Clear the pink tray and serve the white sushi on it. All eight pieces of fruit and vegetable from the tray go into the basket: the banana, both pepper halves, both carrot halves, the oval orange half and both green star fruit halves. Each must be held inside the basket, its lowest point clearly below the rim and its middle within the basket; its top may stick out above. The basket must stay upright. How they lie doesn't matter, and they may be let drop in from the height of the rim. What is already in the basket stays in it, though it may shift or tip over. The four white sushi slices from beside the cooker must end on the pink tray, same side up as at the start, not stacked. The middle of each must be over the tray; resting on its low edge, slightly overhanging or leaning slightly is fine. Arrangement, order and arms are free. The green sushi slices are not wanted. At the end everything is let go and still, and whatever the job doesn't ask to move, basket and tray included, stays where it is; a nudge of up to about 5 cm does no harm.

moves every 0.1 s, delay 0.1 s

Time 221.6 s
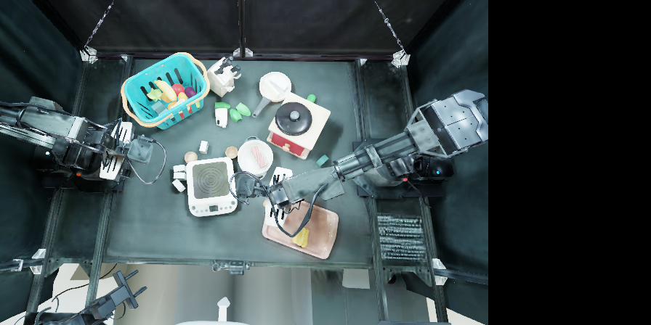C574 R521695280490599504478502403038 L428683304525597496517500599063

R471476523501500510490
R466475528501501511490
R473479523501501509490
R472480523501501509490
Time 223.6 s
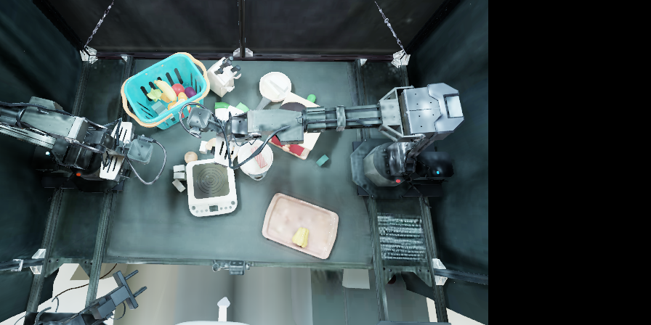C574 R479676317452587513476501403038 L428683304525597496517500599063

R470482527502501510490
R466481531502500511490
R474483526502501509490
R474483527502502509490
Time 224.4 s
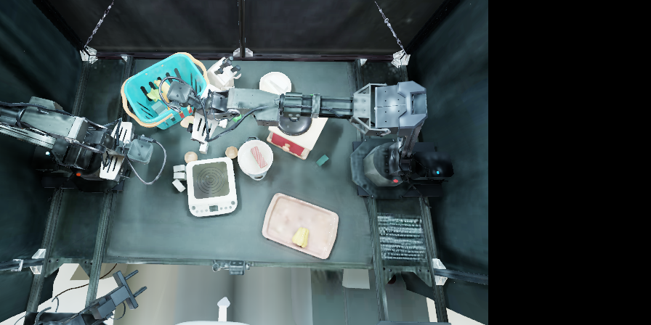C574 R461673333440578516475501403038 L428683304525597496517500599063

R472484528502501510490
R467484533502501511490
R476485528502502509490
R476486528502502509490
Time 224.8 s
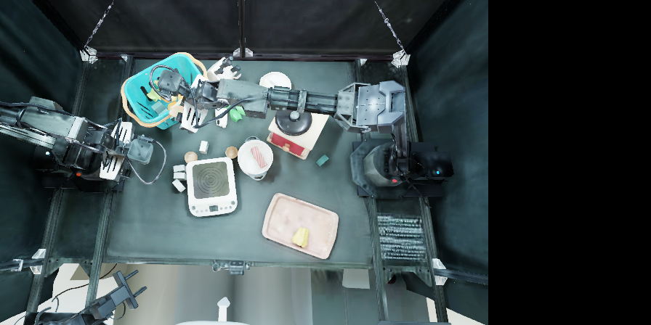C574 R452673340434573517475501403038 L428683304525597496517500599063

R472489528502501509490
R468492532502501510490
R478489527502501509490
R481491527502501509490
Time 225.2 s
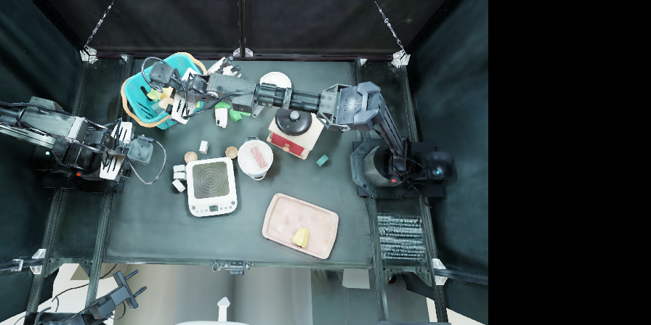C574 R443676348430569518475500403038 L428683304525597496517500599063

R480494524502501509490
R480498522501501508490
R484496520501501507490
R490488515501501506490
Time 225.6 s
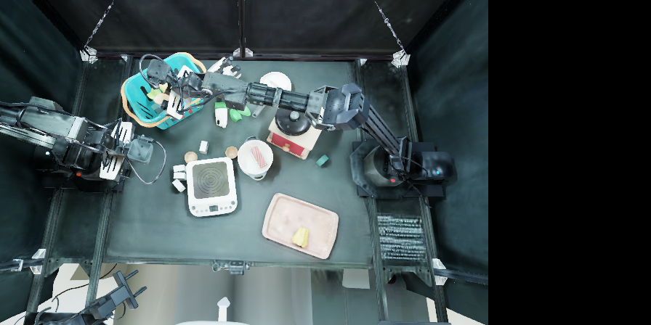C574 R437681354427565519475500403038 L428683304525597496517500599063

R493488513502501506490
R494488511502501506490
R494490510501501506490
R495491510501501505490
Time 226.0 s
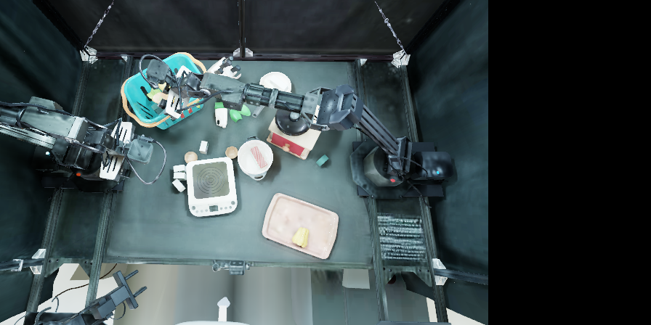C574 R435683356425563520475500403038 L428683304525597496517500599063

R496491510501501505490
R497490510501501505490
R497490510501501505490
R498492510501501504490
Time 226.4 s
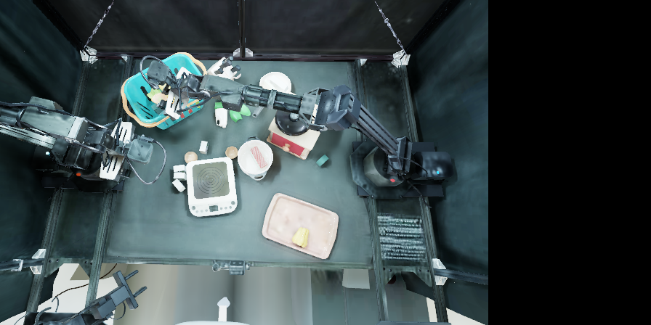C574 R434685357424561520475499403038 L428683304525597496517500599063

R499491509501501503522
R500488509501501503522
R500488508501501503519
R499488503
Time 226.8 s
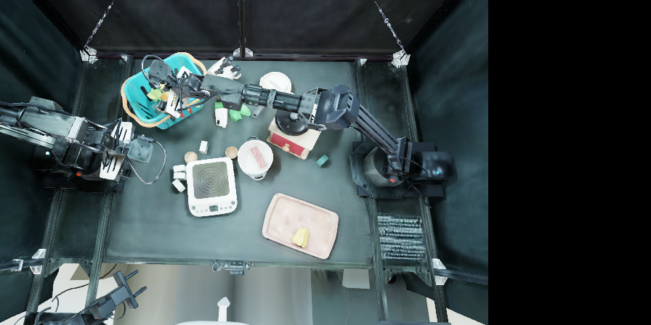C574 R434686358423560520474499404056 L428683304525597496517500599063

R499488503
R499489501
R499489501
R499490501
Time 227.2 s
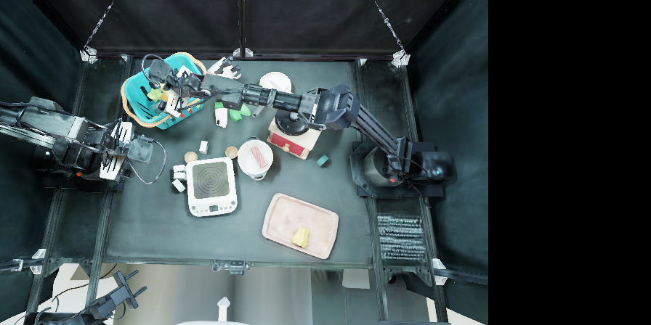C574 R434686359423560521474499403058 L428683304525597496517500599063

R500490501
R500491501
R500491501
R500491501
R500492501
R500495501
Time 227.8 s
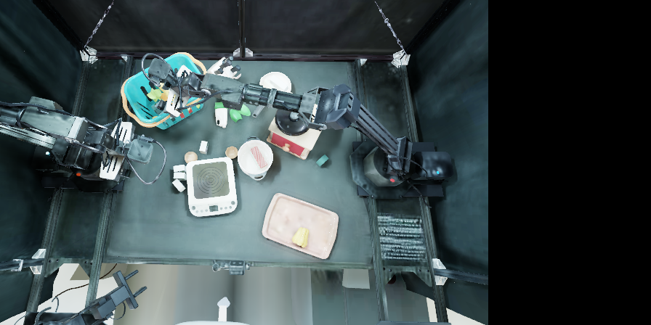C574 R433685359422559521474499403058 L428683304525597496517500599063

R500498501
R500498501
R500498501
R500498501
hold
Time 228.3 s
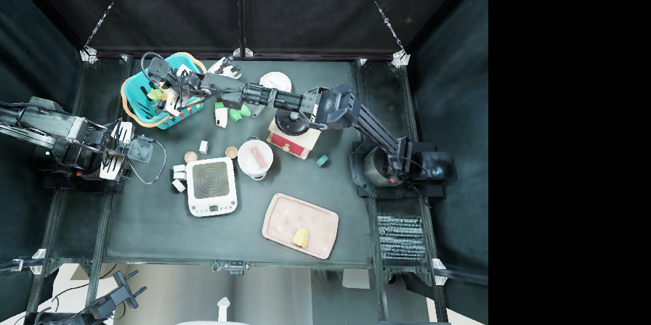C574 R433684359422559521474499403058 L428683304525597496517500599063

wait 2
R510490493501498498500
R519480485502495496500
R527480476502493494500
R530489470502492493500
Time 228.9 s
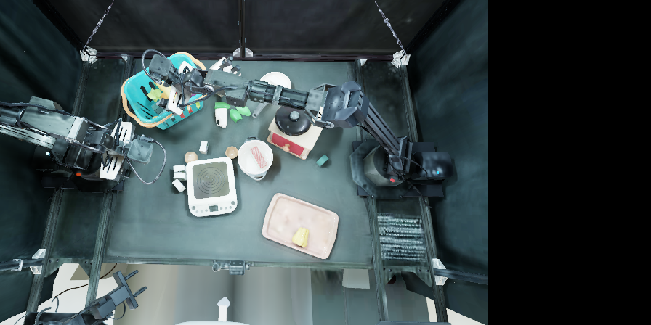C574 R437678357422560520477502403058 L428683304525597496517500599063

R531496468502491492500
R520503473501493494500
R521507472501493494500
R527511471501492492500
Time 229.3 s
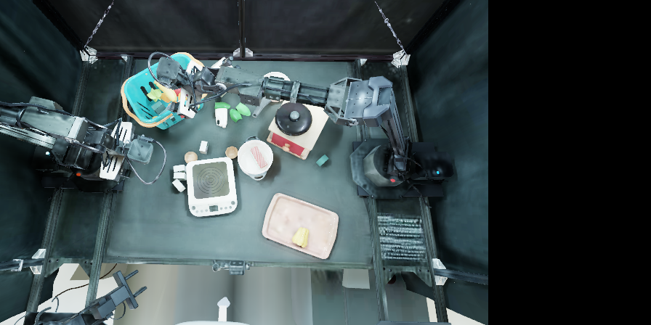C574 R446673350424563515485506401058 L428683304525597496517500599063

R532509467502490491500
R522509473501493493500
R523513473501493492500
R527515471502491491500
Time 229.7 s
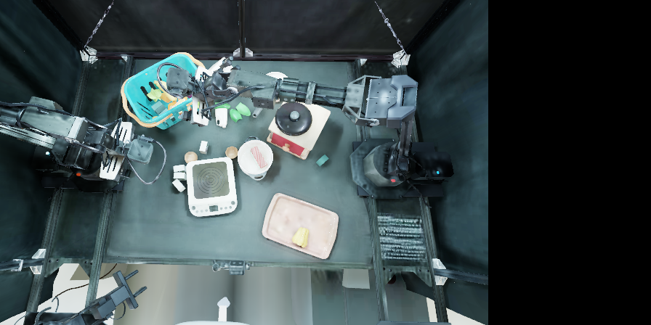C574 R455671342427568511494510401058 L428683304525597496517500599063

R532515467502489490500
R523515474501492492500
R523517473501491491500
R528519471502490490500
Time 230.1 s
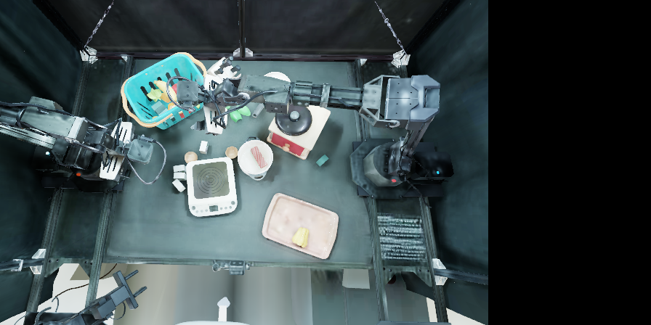C574 R464671334431572506505513401058 L428683304525597496517500599063

R533519467503489489500
R523517474502492491500
R523520474502491491500
R528522473502490489500
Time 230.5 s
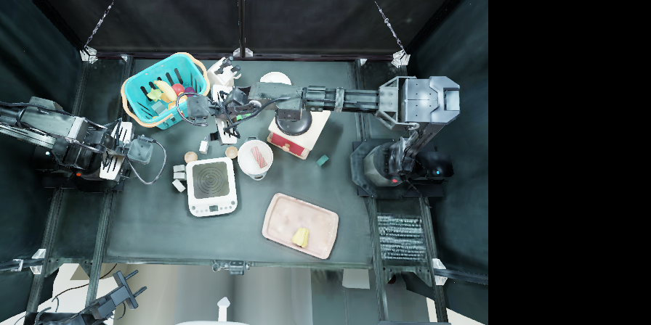C574 R473672326437577502517516403058 L428683304525597496517500599063

R533523470503488488500
R534523466503487487500
R534524466503487487500
R534524468503488487500
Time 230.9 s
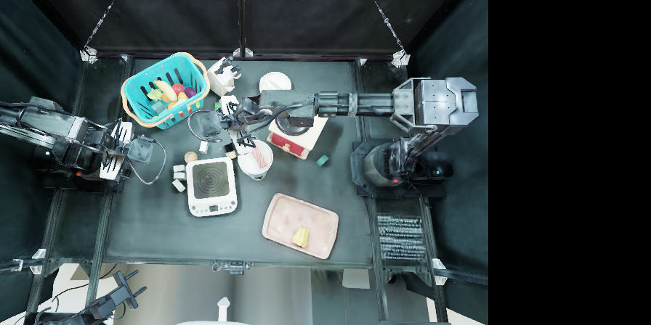C574 R483674318444583498531518407058 L428683304525597496517500599063

R535525469504488487500
R535524469504487487500
R535526469504487487500
R535525469504488487500
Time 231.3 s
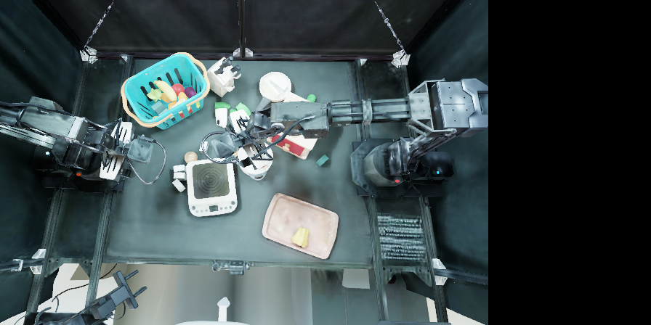C574 R494676308453588495546519413058 L428683304525597496517500599063

R536525469504488486500
R536526469504487486500
R536526469504487486500
R537526470504488486500
